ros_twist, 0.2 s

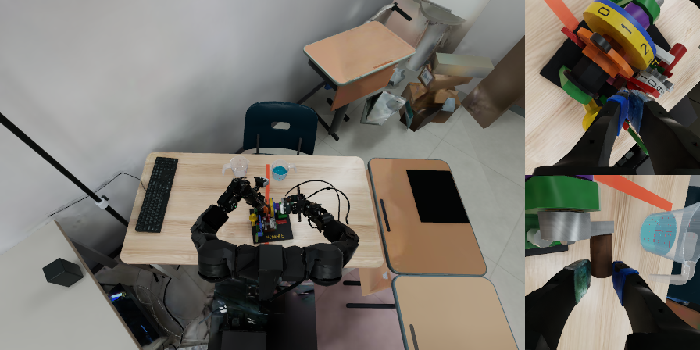R 381 -104 81, 57 44 -69, 74 11 67, 17. L 313 24 153, -1 -46 -89, -58 -73 38, 0. Camera -172 31 1268, 50 0 -87, 3 -100 2

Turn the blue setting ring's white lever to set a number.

right_twist: {linear: {x: 0.000, y: 0.000, z: 0.000}, angular: {x: 0.00, y: 0.00, z: 0.00}}
right_gripper: {position: 0.000}
left_twist: {linear: {x: 0.013, y: 0.047, z: -0.016}, angular: {x: 0.46, y: -0.13, z: -0.46}}
left_gripper: {position: 0.000}
